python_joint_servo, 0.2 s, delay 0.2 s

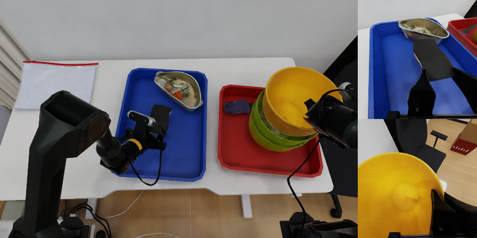R joints 6 83 -39 -47 46 105, 278 -397 263, 28 -53 -80, -90 -43 -3, 6. L joints -31 132 -35 -2 -57 -5, 342 91 96, 67 -41 -62, -44 -89 10, 54. Camera 7 17 849, 45 -1 -89, -1 -100 0
right.servo_j([0.105, 1.453, -0.688, -0.812, 0.803, 1.826])
right.gripper.move(0.006)
left.servo_j([-0.548, 2.297, -0.609, -0.042, -1.001, -0.080])
left.gripper.move(0.054)

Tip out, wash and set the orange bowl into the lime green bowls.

right.servo_j([0.100, 1.513, -0.640, -0.909, 0.706, 1.934])
right.gripper.move(0.042)
left.gripper.move(0.018)
